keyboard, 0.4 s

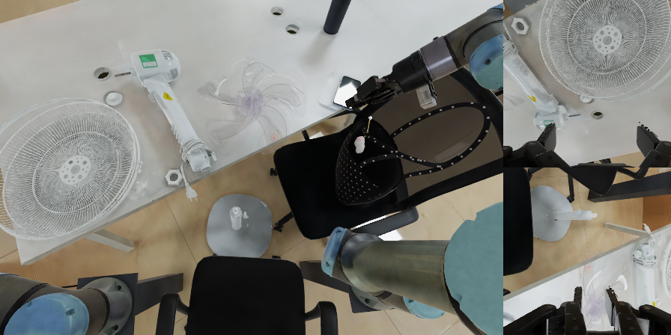R 295 531 392, -61 79 -3, -76 -59 -25, 28. L -468 343 250, -5 86 50, -100 0 -10, 88. Camera 767, 4 93 36, 100 -4 0

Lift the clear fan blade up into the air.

R> a59 f78 w33 k10 q8 j14
